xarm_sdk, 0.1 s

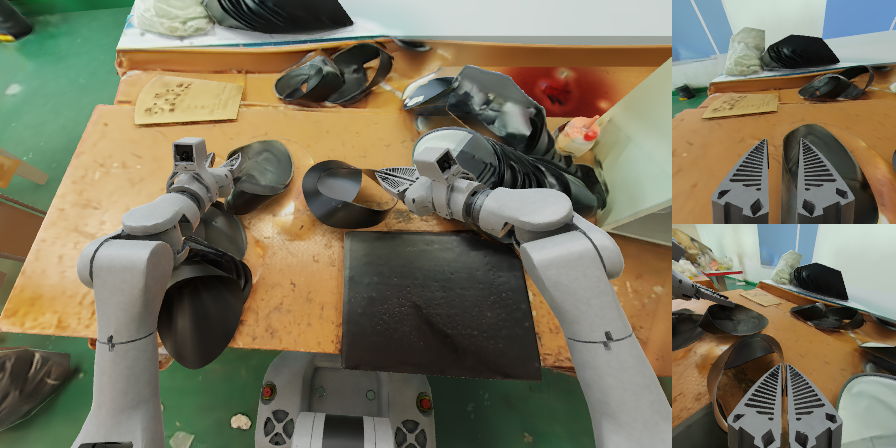R 681 -69 104, 57 58 -58, 73 -68 3, 6. L 720 320 102, 80 11 -59, 5 -99 -11, 55. Camera 334 -4 668, 36 6 -93, 6 -100 -4
right.set_servo_cartesian([680.7, -68.9, 104.4, 176.7, -54.3, 49.9])
right.set_gripper_position(43)
left.set_servo_cartesian([719.8, 319.7, 102.1, -169.2, -53.4, -5.6])
left.set_gripper_position(390)

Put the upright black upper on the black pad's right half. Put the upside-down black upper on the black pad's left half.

right.set_servo_cartesian([680.5, -69.0, 104.2, 176.7, -54.3, 49.9])
right.set_gripper_position(0)
left.set_servo_cartesian([725.7, 321.7, 85.3, -168.7, -53.5, -5.9])
left.set_gripper_position(400)
